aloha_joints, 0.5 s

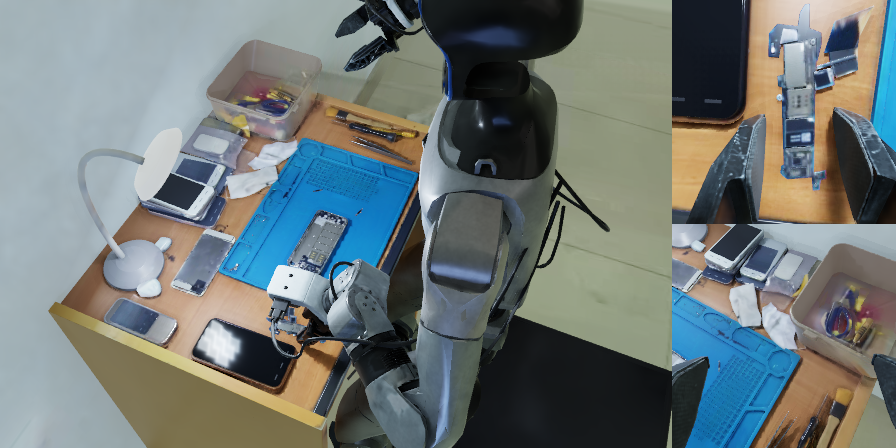R joints 1 -43 -48 -39 8 80 76, 229 -277 206, 73 35 -59, 38 -92 -7, 82. L joints -4 43 -33 -37 -89 43 73, 185 112 14, 46 -3 -89, -5 -100 0, 33. Camera 31 527 859, 15 -58 -80, -97 -26 0
[-0.069, 0.756, -0.568, -0.652, -1.555, 0.752, 1.278, 0.40, 0.021, -0.755, -0.845, -0.684, 0.131, 1.391, 1.327, 1.00]

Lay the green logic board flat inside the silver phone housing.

[-0.069, 0.756, -0.572, -0.650, -1.548, 0.751, 1.274, 0.00, 0.021, -0.755, -0.845, -0.684, 0.131, 1.391, 1.327, 1.00]
